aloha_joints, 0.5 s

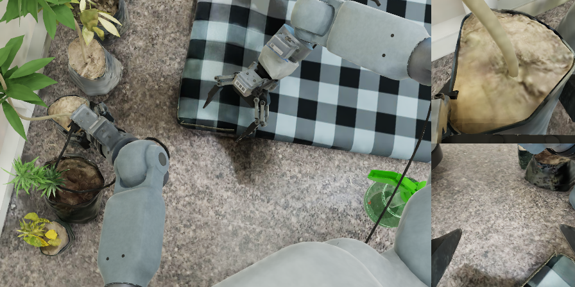R joints -16 43 -52 60 37 30 -68, 379 -146 191, -22 82 -53, 96 26 0, 99. L joints 50 -90 2 -60 -34 5 -48, 578 125 86, 73 31 -61, 38 -93 -1, 70. Camera 115 4 1329, 20 -10 -97, -47 -88 0
[0.880, -1.577, 0.031, -1.046, -0.595, 0.087, -0.844, 0.69, -0.286, 0.751, -0.908, 1.051, 0.646, 0.531, -1.194, 0.97]

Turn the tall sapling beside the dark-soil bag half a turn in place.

[0.829, -1.529, 0.149, -1.001, -0.698, 0.008, -0.864, 0.31, -0.286, 0.751, -0.908, 1.051, 0.646, 0.531, -1.194, 0.98]
